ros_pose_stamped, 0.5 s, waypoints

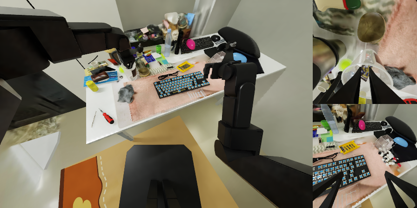R 601 -279 146, 82 -11 -56, -4 -99 13, 99. L 699 193 86, 15 4 -99, -83 -54 -14, 18. Base. Camera 219 26 447, 50 0 -86, -1 -100 0
right_pose: {position: {x: 0.6009, y: -0.2789, z: 0.1463}, orientation: {x: 0.884, y: 0.014, z: 0.463, w: 0.068}}
right_gripper: {position: 0.0992}
left_pose: {position: {x: 0.6989, y: 0.1927, z: 0.0862}, orientation: {x: -0.875, y: 0.479, z: -0.056, w: 0.051}}
left_gripper: {position: 0.0177}
base: {forward: 0.0000, left: 0.0000, turn_left: 0.000}

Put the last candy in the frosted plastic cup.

right_pose: {position: {x: 0.6009, y: -0.2788, z: 0.1462}, orientation: {x: 0.884, y: 0.013, z: 0.463, w: 0.067}}
left_pose: {position: {x: 0.7002, y: 0.1933, z: 0.0713}, orientation: {x: -0.874, y: 0.479, z: -0.055, w: 0.051}}
left_gripper: {position: 0.0000}
base: {forward: 0.0000, left: 0.0000, turn_left: 0.001}
